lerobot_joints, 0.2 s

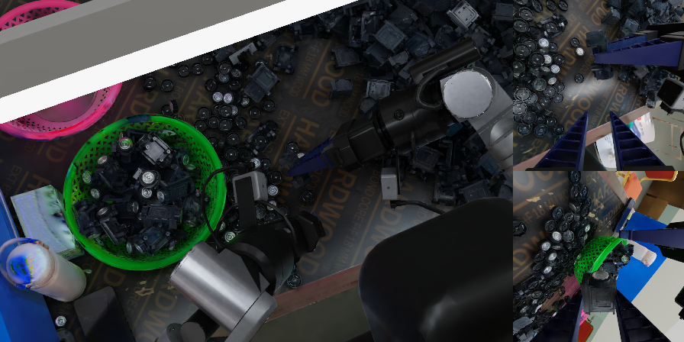R joints -20 -28 8 -94 -87 76 81, 357 -40 151, 4 86 -50, -41 47 78, 40. L joints -19 33 -37 -136 -146 -77 -145, 282 -17 147, 34 -56 -76, -22 -83 52, 31. Camera 100 142 1211, 25 -11 -96, -41 -91 0
{"right_j1.pos": -19.7, "right_j2.pos": -28.3, "right_j3.pos": 7.7, "right_j4.pos": -94.4, "right_j5.pos": -87.0, "right_j6.pos": 75.7, "right_j7.pos": 80.6, "right_grip.pos": 38, "left_j1.pos": -19.3, "left_j2.pos": 33.0, "left_j3.pos": -37.3, "left_j4.pos": -135.6, "left_j5.pos": -146.2, "left_j6.pos": -77.2, "left_j7.pos": -145.4, "left_grip.pos": 30}

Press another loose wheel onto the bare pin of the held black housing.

{"right_j1.pos": -21.0, "right_j2.pos": -28.3, "right_j3.pos": 7.7, "right_j4.pos": -91.5, "right_j5.pos": -88.9, "right_j6.pos": 76.3, "right_j7.pos": 53.2, "right_grip.pos": 14, "left_j1.pos": -7.5, "left_j2.pos": 35.7, "left_j3.pos": -41.6, "left_j4.pos": -140.5, "left_j5.pos": -158.8, "left_j6.pos": -68.4, "left_j7.pos": -138.2, "left_grip.pos": 29}
